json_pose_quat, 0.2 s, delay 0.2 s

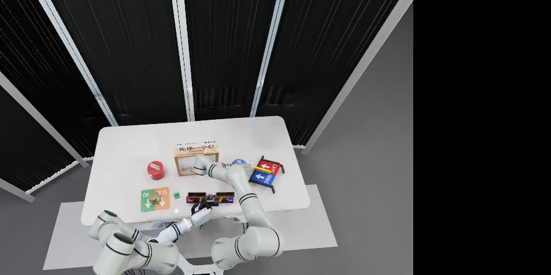R 449 -245 84, 81 -1 -59, -11 -98 -14, 15, tips -14 99 105, -32 115 132, -29 87 77, -41 86 60, -60 81 54. L 252 -24 77, 72 8 -69, -1 -99 -11, 22, tips 16 95 109, 41 114 137, 36 84 80, 49 85 63, 64 81 53. Camera -121 -46 1233, 55 -2 -83, -6 -100 -1
{"right": {"position": [0.449, -0.245, 0.084], "rotation": [0.035, -0.887, 0.082, -0.454], "gripper": 0.015, "thumb": [-0.014, 0.099, 0.105], "index": [-0.032, 0.115, 0.132], "middle": [-0.029, 0.087, 0.077], "ring": [-0.041, 0.086, 0.060], "little": [-0.060, 0.081, 0.054]}, "left": {"position": [0.252, -0.024, 0.077], "rotation": [0.052, -0.920, 0.025, -0.388], "gripper": 0.022, "thumb": [0.016, 0.095, 0.109], "index": [0.041, 0.114, 0.137], "middle": [0.036, 0.084, 0.080], "ring": [0.049, 0.085, 0.063], "little": [0.064, 0.081, 0.053]}}

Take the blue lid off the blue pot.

{"right": {"position": [0.450, -0.250, 0.084], "rotation": [0.036, -0.887, 0.086, -0.453], "gripper": 0.017, "thumb": [-0.015, 0.099, 0.105], "little": [-0.060, 0.081, 0.055]}, "left": {"rotation": [0.052, -0.920, 0.025, -0.387], "gripper": 0.026, "index": [0.041, 0.113, 0.137]}}
